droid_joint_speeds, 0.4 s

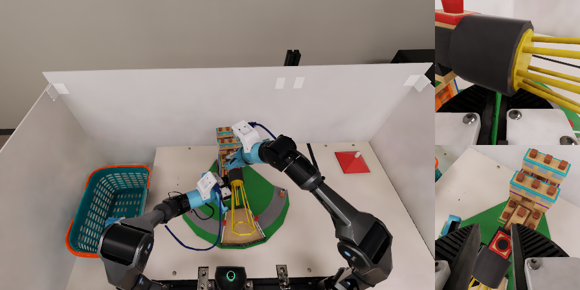R joints 39 97 -106 -4 63 8, 367 13 295, 53 37 -76, 56 -83 -1, 31. L joints -18 95 -38 61 -54 -36, 328 7 163, 43 -88 -21, -89 -45 4, 4. Camera -80 70 905, 63 0 -78, -2 -100 -1

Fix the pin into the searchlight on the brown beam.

[0.02, -0.03, 0.21, -0.04, -0.15, 0.08, 0.67, 0.00, 0.00, 0.00, 0.00, 0.00, 0.00, 0.96]
